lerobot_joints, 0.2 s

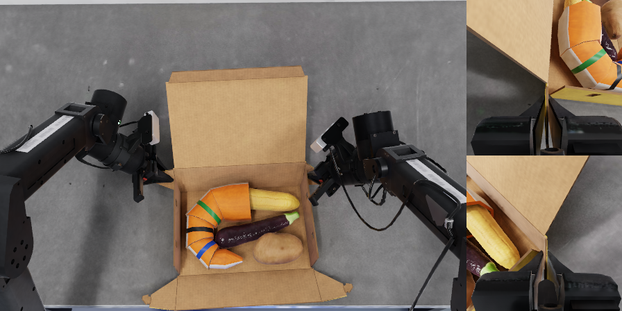R joints 11 98 58 -26 -27 -30, 352 -155 54, 28 52 -81, 75 -64 -15, 2. L joints -10 111 76 -50 40 65, 342 128 51, -6 -64 -76, -97 -15 21, 3. Camera -15 -15 848, 46 2 -89, 2 -100 -1
{"right_j1.pos": 11.2, "right_j2.pos": 98.3, "right_j3.pos": 58.5, "right_j4.pos": -25.8, "right_j5.pos": -27.2, "right_j6.pos": -30.2, "right_grip.pos": 3, "left_j1.pos": -9.7, "left_j2.pos": 111.3, "left_j3.pos": 76.3, "left_j4.pos": -49.8, "left_j5.pos": 39.6, "left_j6.pos": 65.4, "left_grip.pos": 3}

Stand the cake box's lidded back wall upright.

{"right_j1.pos": 11.1, "right_j2.pos": 95.2, "right_j3.pos": 53.1, "right_j4.pos": -19.6, "right_j5.pos": -26.6, "right_j6.pos": -32.5, "right_grip.pos": 0, "left_j1.pos": -11.5, "left_j2.pos": 102.7, "left_j3.pos": 64.4, "left_j4.pos": -33.0, "left_j5.pos": 35.7, "left_j6.pos": 52.5, "left_grip.pos": 0}
